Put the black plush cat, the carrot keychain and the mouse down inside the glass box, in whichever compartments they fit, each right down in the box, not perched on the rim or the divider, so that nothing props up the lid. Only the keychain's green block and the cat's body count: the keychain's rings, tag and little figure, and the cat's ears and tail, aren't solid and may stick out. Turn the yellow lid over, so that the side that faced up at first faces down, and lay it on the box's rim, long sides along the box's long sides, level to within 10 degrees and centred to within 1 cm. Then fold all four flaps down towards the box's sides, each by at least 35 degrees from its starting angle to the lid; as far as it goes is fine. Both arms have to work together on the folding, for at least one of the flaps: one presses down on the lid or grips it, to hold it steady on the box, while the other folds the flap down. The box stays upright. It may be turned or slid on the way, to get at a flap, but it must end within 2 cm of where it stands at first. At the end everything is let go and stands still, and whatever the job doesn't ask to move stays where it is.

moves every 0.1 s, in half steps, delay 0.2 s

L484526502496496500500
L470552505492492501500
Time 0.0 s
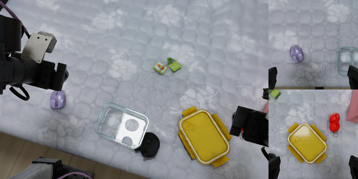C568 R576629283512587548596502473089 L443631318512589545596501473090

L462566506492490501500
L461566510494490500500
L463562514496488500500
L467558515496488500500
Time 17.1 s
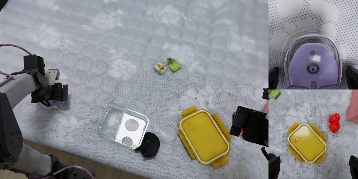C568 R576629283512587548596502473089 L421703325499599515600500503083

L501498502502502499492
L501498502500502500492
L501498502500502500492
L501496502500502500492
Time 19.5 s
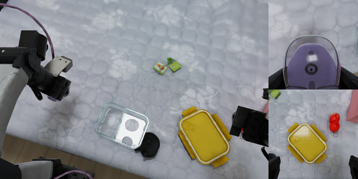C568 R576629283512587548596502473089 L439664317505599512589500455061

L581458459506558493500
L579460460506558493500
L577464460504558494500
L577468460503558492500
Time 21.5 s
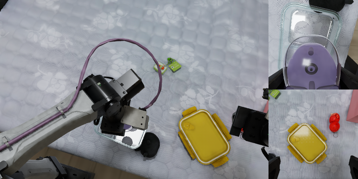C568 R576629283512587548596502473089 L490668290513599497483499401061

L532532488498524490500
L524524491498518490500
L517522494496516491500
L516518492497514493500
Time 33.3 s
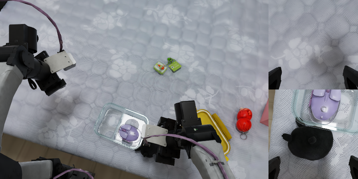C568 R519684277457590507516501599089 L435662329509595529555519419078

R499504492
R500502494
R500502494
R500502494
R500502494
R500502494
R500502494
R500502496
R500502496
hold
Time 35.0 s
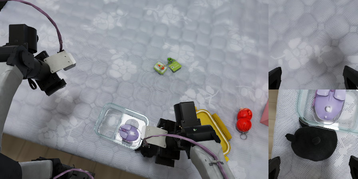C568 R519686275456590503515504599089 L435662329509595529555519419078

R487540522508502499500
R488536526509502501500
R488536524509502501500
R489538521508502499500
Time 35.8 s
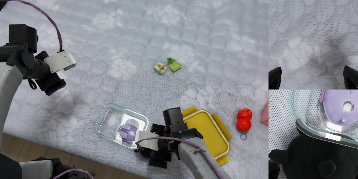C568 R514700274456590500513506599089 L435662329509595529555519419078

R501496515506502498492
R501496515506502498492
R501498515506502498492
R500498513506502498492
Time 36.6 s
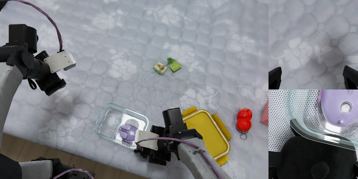C568 R514700274456590502513505599074 L435662329509595529555519419078

R504498509504502499495
R511452507504502499506
R520406503
R521362505506504498500
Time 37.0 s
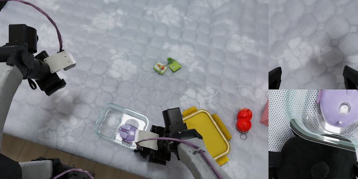C568 R514700275456590502514504599073 L435662329509595529555519419078

R518342508506506498500
R491354505498514494500
R469374508491522493500
R451408516488528492500
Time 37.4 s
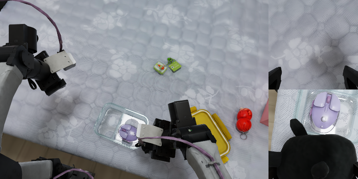C568 R515683277455589507515500599073 L435662329509595529555519419078

R443434526488532492500
R447458535489536489500
R467476532492530490500
R462478540499532492500
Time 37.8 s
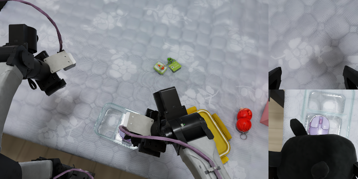C568 R507665280457590508522501598073 L435662329509595529555519419078

R454480549502534493500
R435480559503534492500
R450480553506528493500
R451490557507530495500
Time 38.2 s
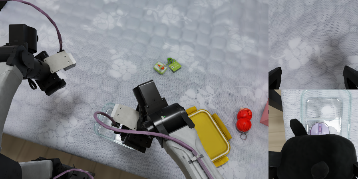C568 R499664283462592507534507594073 L435662329509595529555519419078

R450498561509532495500
R434504568509532496500
R445500559510524498500
R455514557513524500500
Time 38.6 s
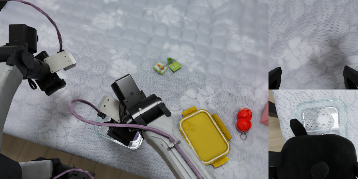C568 R488665289468594508545508589073 L435662329509595529555519419078

R465522554513524500500
R462530553513524500500
R461530549513520500500
R472514545513516501500
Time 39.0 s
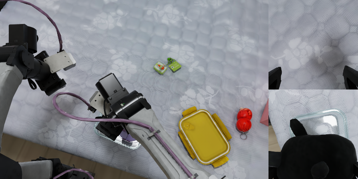C568 R481671293471595510553507584073 L435662329509595529555519419078

R483510539513512501500
R489508534513510501500
R492512529513508501500
R496518523511508500500
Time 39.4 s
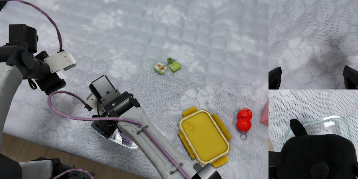C568 R478676295473595512558506581073 L435662329509595529555519419078

R497520520508506499500
R496518523508506499500
R494516524510504498500
R496518523510504498500
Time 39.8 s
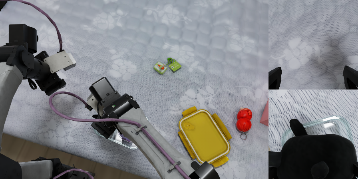C568 R478679296472595514560506580073 L435662329509595529555519419078

R497512520508504499500
R497506520509504501500
R497500520509504501500
R499498520509504501500
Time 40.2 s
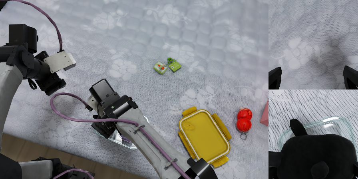C568 R477681296473595514560505580073 L435662329509595529555519419078

R499496520508504499500
R498496518508504499500
R499496520508504499500
R499496520508504499500
R498496518508502499500
R498496518508502499500
R499496520508502499500
R498496518508502499500
R498496518508502499500
R499510520508504499500
R499522520508508499500
R499538520508508499500
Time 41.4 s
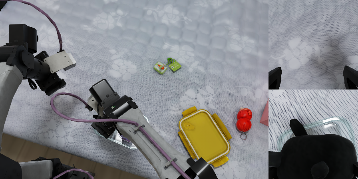C568 R477682297473595515561505579073 L435662329509595529555519419078

R499548520508506499500
R495548521511504500500
R493540522511504500500
R492528524511504502500
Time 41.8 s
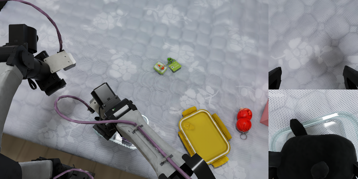C568 R478688296474596514562506578073 L435662329509595529555519419078

R490514525511504502500
R492512524511504502500
R494512524511502502500
R496518519511502500500
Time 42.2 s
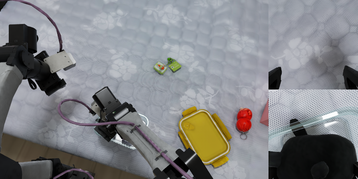C568 R478693296474595514562505578073 L435662329509595529555519419078

R498518518508502499500
R496518519508502499500
R498516518508502499500
R499514515508502499500
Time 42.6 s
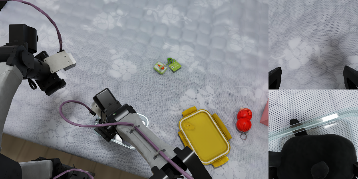C568 R477696296473595515562505578073 L435662329509595529555519419078

R503510514507502497500
R504508511505504496500
R504508511505504496500
R504508511505502496500
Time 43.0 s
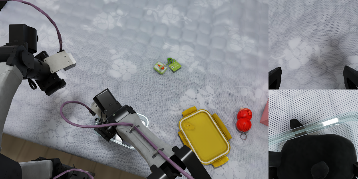C568 R477696297472594517562505578073 L435662329509595529555519419078

R504508511505502496500
R504508511505502496500
R504508511505502496500
R504508511505502496500
R504506509
R504504505
R505502502
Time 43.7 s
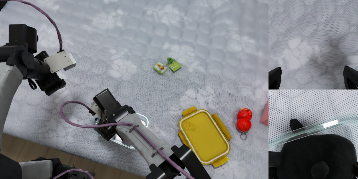C568 R476697297472594518562504578073 L435662329509595529555519419078

R505502502
R505502502
R505502502
R505502502
R505502502
R504502500
R504502500
R504502500
R504502500
R504500500499502498514
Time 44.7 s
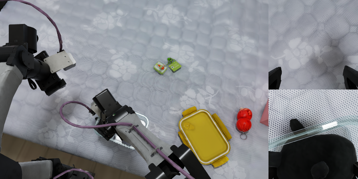C568 R476697298472594519562503578073 L435662329509595529555519419078

R504500500499502498507
R504502499
R502502493
R502502493
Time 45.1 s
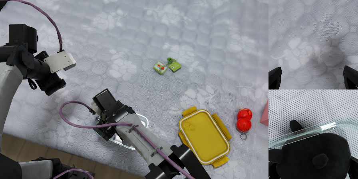C568 R477697299473594521563501578082 L435662329509595529555519419078

R500502494
R500502494
R500472494
R500442494
R499412496
R497408499
R494390502502500506500
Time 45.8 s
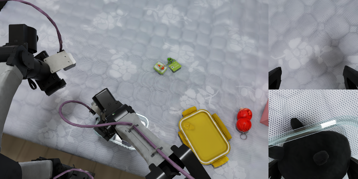C568 R478696298475595518563502578081 L435662329509595529555519419078

R494380502505502507500
R495370504505502507500
R496388501505502507500
R520396501502506506500
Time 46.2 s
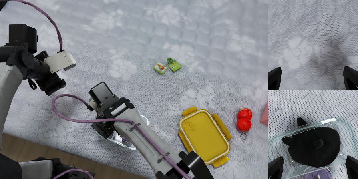C568 R477686298476596517563502578081 L435662329509595529555519419078

R542404499499510503500
R556400500498512501500
R543410507501510504500
R553424506501510504500
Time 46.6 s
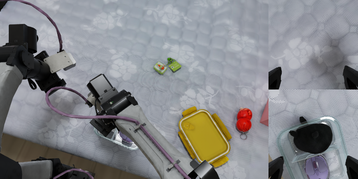C568 R479676298477596516564502577081 L435662329509595529555519419078

R565440503499512503500
R583446505498514501500
R567448507501510502500
R564452506503510501505 L526504507
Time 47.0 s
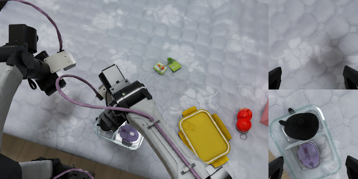C568 R490669300482597514571503570081 L435662329509595529555519419078

R566456505503510501505 L553506516499498498500
R579458506502514499500 L575508523500496496500
R567460507503512501500 L561508526501494497500
R568466504502512499500 L556510530501488497500
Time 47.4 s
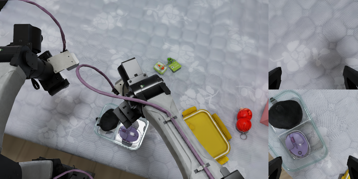C568 R502668302485598512577503564085 L439662329511595529555519418078

R569472502500512500500 L560510535500486500500
R581472504499514498500 L574510538502488499500
R567472502500512500500 L558510534502488499500
R567476502499512498500 L555510533501486497500
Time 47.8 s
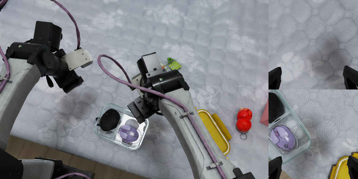C568 R512667304488599511582503557085 L449663331513595528556517419078

R568478504499512498500 L560508535501484497500
R579480506499514496500 L575510540501486497500
R565480508499512498500 L563512532501488497500
R566482509499510496500 L559514531501486497500
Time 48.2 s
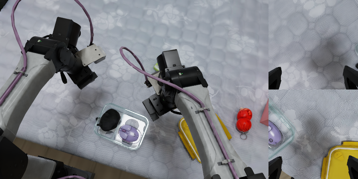C568 R526668305492599509588503548085 L461663335514595528559515421078

R567486513499510496500 L563512532501484497500
R578492513496512495500 L579512539501486497500
R566490511497510497500 L566514533501488497500
R568488511497510497500 L561516532501486497500
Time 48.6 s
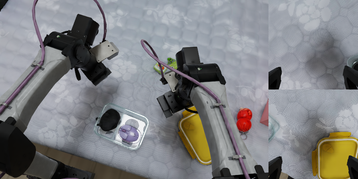C568 R538668306496600506592502540085 L472664338515595528563513423078

R570486510499510496500 L563516532501484497500
R580488513497510497500 L577514535500486496500
R567488509499508496500 L566518527501488497500
R567486509499506496500 L564520527499488498500
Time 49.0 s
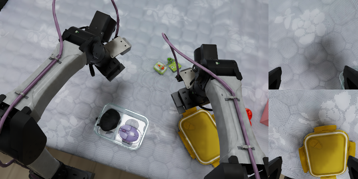C568 R550669308498600503595501532085 L482664342517594528566510426078

R569484508499506496500 L566522528499486498500
R580480513499506496500 L579522534499486496500
R567482509 L562526522497488499500
R539484502 L563528519497488499500
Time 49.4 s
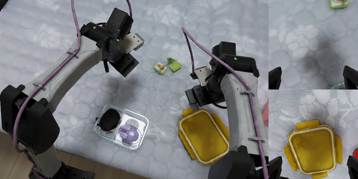C568 R562670310501600501597499526085 L494665346520594529569508428078

R510484498 L566530522497488499500
R496482501 L582532529497486499500
R494482502 L560534518496490501500
R495482504 L557540515496490501500
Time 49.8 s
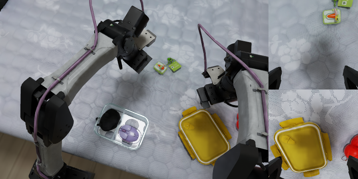C568 R570670310503600500597497522085 L505666350522593529572505431078

R495482504 L557542515496488501500
R495482504 L574544526497488499500
R495482504 L558542517498490501500
R495482504 L547560512495492504500
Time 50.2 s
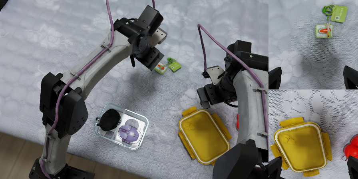C568 R570670310503600499597498523085 L516669353524592530575502434078

R495484504 L538566511495492504500
R496488501 L541568519499492503500
R495488504 L539570513499492503500
R495488504 L532562511500494504500
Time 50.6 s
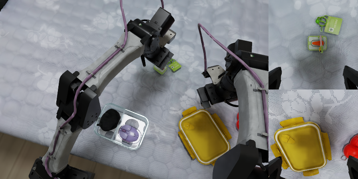C568 R570670310503600500597497523085 L523673356525592529576500436078

R497488503 L525552514500496504500
R495488504 L516546515500496506500
R495488504 L510546509498496507500
R497488503 L503548503497496510500
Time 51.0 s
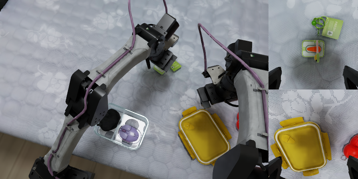C568 R570670310503600500597497523085 L528680357524593527578498437078

R497488503 L503548501497498510500
R495488504 L503548501497498510500
R495490504 L503548501497498510500
R497490503 L503544501497498510500
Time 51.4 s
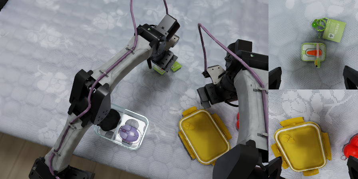C568 R570669310503600500597497523085 L528683358524593526578498438078

R496490501 L502538499499498509500
R495490504 L502534499498498507500
R494490502 L499530498500498506500
R494490502 L499530498500498506500
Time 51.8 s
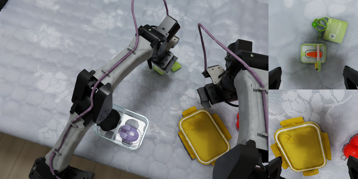C568 R570669310503600500597497523085 L529685358523594526578498438078

R497490503 L499530498498498507500
R496490501 L502528499500498506500
R495490504 L502526499500498506500
R495490504 L502528499500498506500
